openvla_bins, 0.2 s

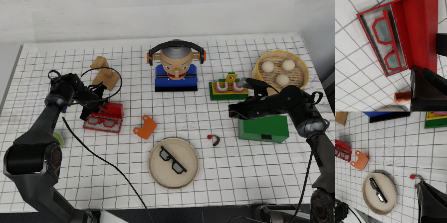R 217 6 743, -44 16 88, 90 10 43, 0. L -250 -10 857, 21 33 92, 46 -86 20, 9. Camera 857, -3 -44 -90

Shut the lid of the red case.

128 128 128 128 128 128 0 129 118 129 136 132 155 0
